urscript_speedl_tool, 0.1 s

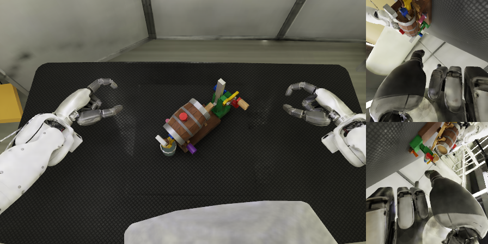R 304 639 368, -82 49 29, -33 2 -95, 32, tips -42 -76 199, -38 -114 199, -18 -77 99, 1 -78 93, 19 -85 82. L -197 638 371, 82 49 28, -31 -2 95, 60, tips -55 64 200, -54 135 201, -21 74 101, -1 77 95, 18 83 84. Camera 786, 0 91 42, 100 0 0

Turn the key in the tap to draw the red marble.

speedl(in_tool([0.000, 0.000, 0.000, 0.00, 0.00, 0.00]), a=5) # right
rq_move(161) # right
set_thumb([0.000, 0.000, 0.000]) # right
set_index([0.000, 0.000, 0.000]) # right
set_middle([0.000, 0.000, 0.000]) # right
set_ring([0.000, 0.000, 0.000]) # right
set_little([0.000, 0.000, 0.000]) # right
speedl(in_tool([-0.047, -0.036, 0.038, 0.13, 0.15, 0.21]), a=5) # left
rq_move(88) # left
set_thumb([0.000, 0.000, 0.000]) # left
set_index([0.000, 0.000, 0.000]) # left
set_middle([0.000, 0.000, 0.000]) # left
set_ring([0.000, 0.000, 0.000]) # left
set_little([0.000, 0.000, 0.000]) # left
